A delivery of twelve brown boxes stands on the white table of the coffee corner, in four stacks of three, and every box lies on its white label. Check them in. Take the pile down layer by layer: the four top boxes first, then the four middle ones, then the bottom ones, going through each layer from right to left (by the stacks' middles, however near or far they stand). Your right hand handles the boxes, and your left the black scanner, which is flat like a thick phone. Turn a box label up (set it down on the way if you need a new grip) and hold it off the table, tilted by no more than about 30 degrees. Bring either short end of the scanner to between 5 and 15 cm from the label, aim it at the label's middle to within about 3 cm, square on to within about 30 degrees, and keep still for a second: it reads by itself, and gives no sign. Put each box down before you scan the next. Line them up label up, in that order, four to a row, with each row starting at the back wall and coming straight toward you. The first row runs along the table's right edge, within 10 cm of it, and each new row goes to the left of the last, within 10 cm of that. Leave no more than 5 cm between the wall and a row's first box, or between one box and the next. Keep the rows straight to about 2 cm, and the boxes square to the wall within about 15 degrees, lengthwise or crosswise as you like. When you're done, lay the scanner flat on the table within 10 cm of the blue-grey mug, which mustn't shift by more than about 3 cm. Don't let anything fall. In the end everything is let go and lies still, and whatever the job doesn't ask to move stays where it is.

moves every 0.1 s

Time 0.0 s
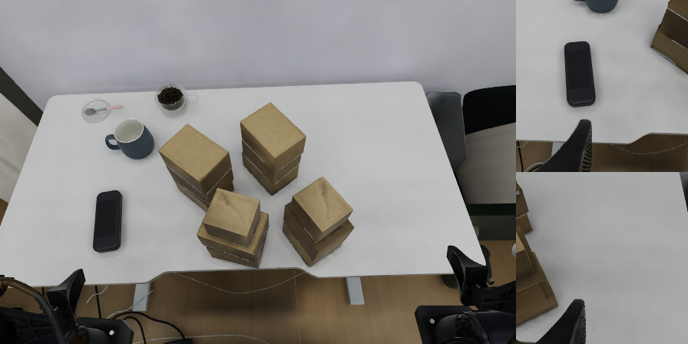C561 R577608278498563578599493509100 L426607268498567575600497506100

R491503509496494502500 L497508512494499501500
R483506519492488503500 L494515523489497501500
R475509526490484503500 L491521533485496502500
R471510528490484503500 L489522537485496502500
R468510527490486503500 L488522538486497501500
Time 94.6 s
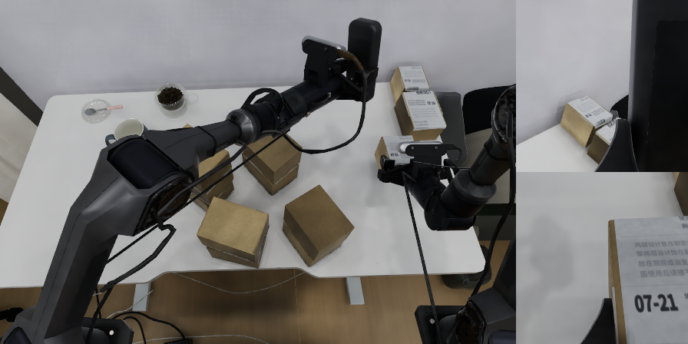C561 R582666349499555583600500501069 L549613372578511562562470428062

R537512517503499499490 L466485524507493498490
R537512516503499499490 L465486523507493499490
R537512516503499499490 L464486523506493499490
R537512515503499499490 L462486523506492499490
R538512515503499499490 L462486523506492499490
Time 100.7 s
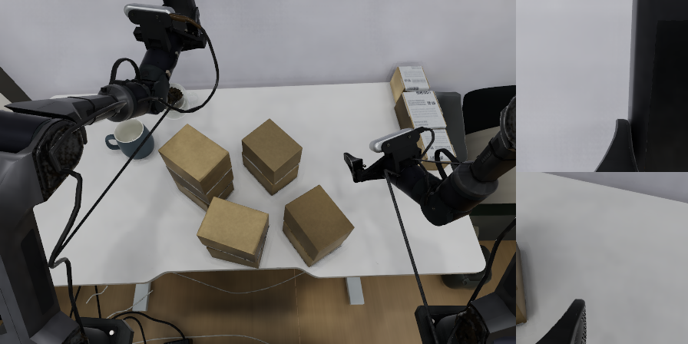C561 R557654348467548581592498539099 L458602403520492598598500480062

R461491487498494502500
R461491487498493502500
R461490487498493501500
R461490487498493501500
R461491487498493501500
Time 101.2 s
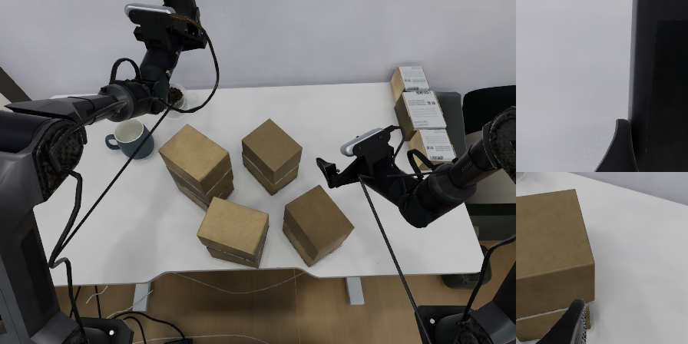C561 R539649343457549576587498550099 L459602402520492598598501480062

R462490487499494502500
R462489489499494502500
R461487491500494502500
R460486492500494502500
R460486491500493502500
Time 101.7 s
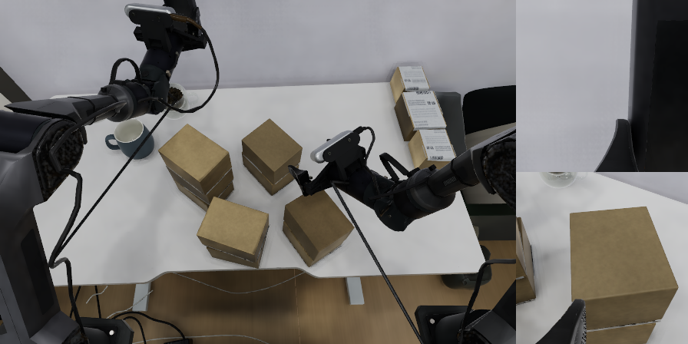C561 R523645338449549571581499559099 L459602402520492598598501480062

R461486491500493502500
R461486490500494502500
R461486490500494502500
R461486490501494502500
R461485491501494501500
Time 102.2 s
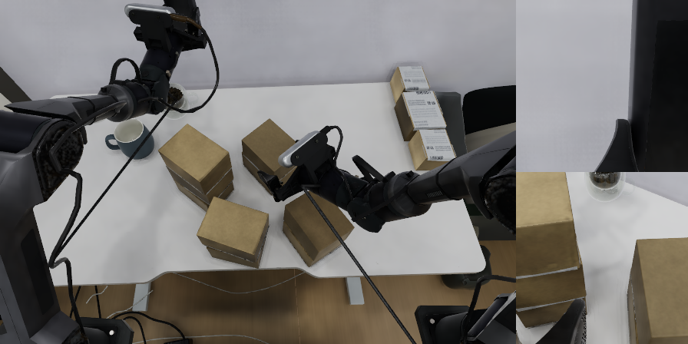C561 R506640333441547565574500567099 L459602402520492598598501480062

R460485490501493501500
R461485490501493501500
R474490493501496501500
R477490494501496500500
R478490494501496500500
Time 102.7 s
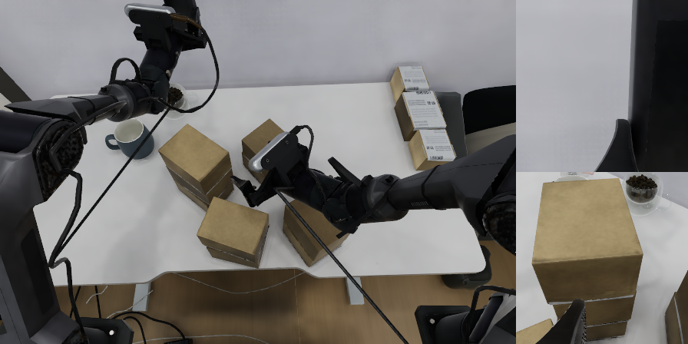C561 R493636329435546561568500573099 L459601402520492598598501480062

R477490495501496500500
R483492496
R486493497500498501500
R488494497
R488494497500498501500
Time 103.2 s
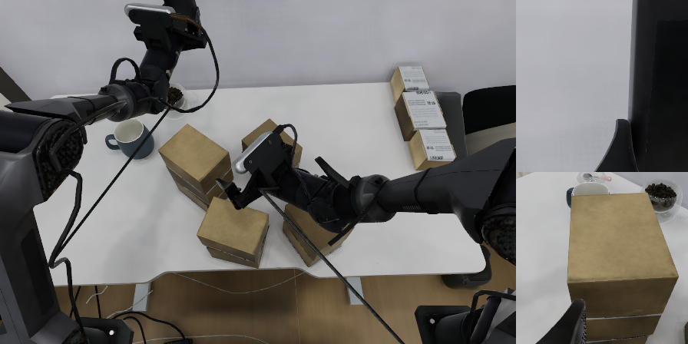C561 R486634327433546558565500576099 L459601402520492598598501480062

R489495498
R490495498
R491496498501498500500
R491497498
R492497498
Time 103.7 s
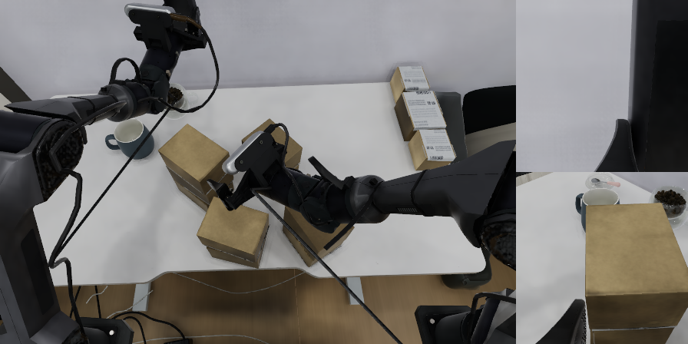C561 R483632326431545557564500577099 L459601402520492598598501480062

R494498499
R497500500
hold
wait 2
R491509506
R483518512
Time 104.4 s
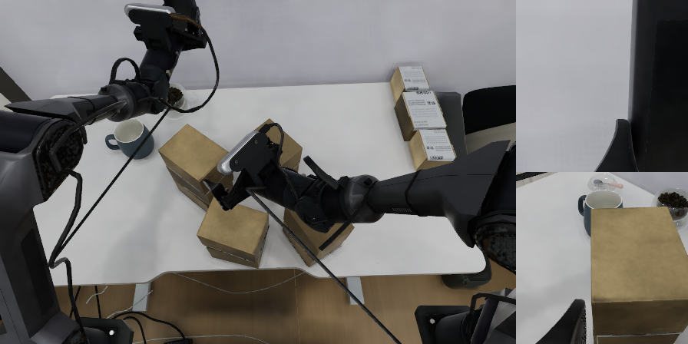C561 R480633327431546557564500577099 L459601402520492598598501480062

R478525516
R478527518
R478526518
R478525518
R478524519
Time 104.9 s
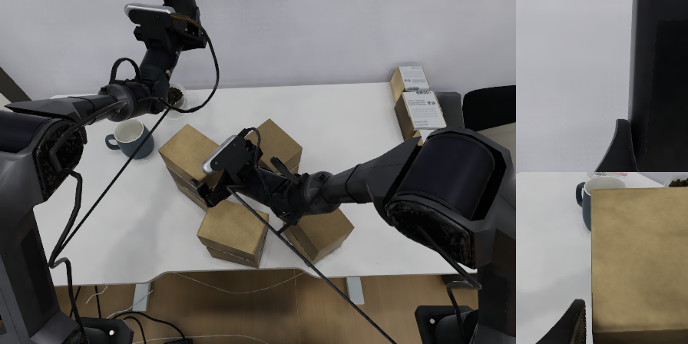C561 R471645333432547556564499577099 L459601402520492598598501480062

R479524519
R486515513
R493506507
R498500503501499502461
R499498502501499502461
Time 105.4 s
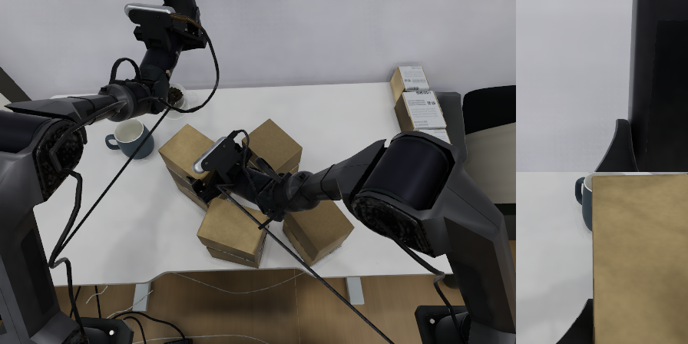C561 R466651336432547556563499577081 L459601402520492598598501480062

R499499501501499501475
R500499501501500501485
R500499501501500501485
R500499501501500501485
R503486501499500500490
